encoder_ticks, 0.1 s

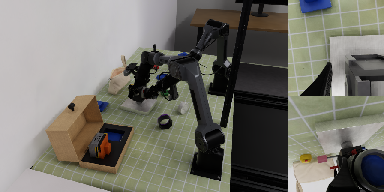R joints 59 108 -59 -75 35 -52, 324 0 86, 74 9 -67, 8 97 22, 52. L joints -43 124 -102 15 56 -40, 400 0 90, 43 -7 -90, -13 -99 1, 96. Camera 0 1059 745, 27 -81 -52, -95 -32 0
2722,3280,1379,1192,2450,1457,52,1555,3460,886,2216,2681,1594,96

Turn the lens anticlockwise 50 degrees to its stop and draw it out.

2722,3271,1387,1195,2439,1476,11,1555,3460,886,2216,2681,1594,96
